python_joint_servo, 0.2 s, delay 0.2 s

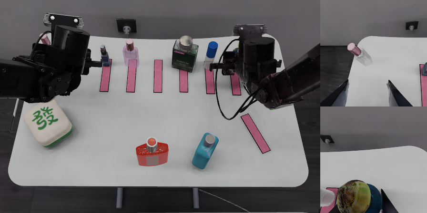R joints 15 120 47 38 12 7, 470 -220 57, 81 0 -58, 1 -100 1, 35. L joints -24 104 49 12 -38 -7, 427 226 126, 75 32 -58, 14 -93 -33, 50. Camera -5 -5 691, 45 -1 -89, 0 -100 1
right.servo_j([0.263, 2.102, 0.829, 0.669, 0.205, 0.116])
right.gripper.move(0.035)
left.servo_j([-0.415, 1.816, 0.847, 0.215, -0.663, -0.121])
left.gripper.move(0.050)

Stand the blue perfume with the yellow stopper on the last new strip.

right.gripper.move(0.024)
left.servo_j([-0.295, 1.907, 0.847, 0.367, -0.562, -0.303])
left.gripper.move(0.049)
